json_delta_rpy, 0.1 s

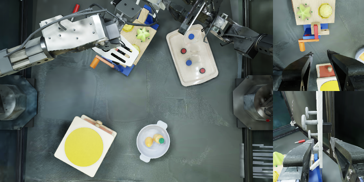R 317 -102 208, 53 85 0, 84 -53 -11, 31. L 135 63 231, 4 -2 -100, -53 -85 -1, 26. Camera -7 -7 856, 6 0 -100, 0 -100 0

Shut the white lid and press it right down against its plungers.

{"right": {"grip": 0.47}, "left": {"position": {"x": 0.3, "y": -0.9, "z": -0.6}, "rotation": {"roll": -0.2, "pitch": -0.3, "yaw": 0.1}, "grip": 0.40}}
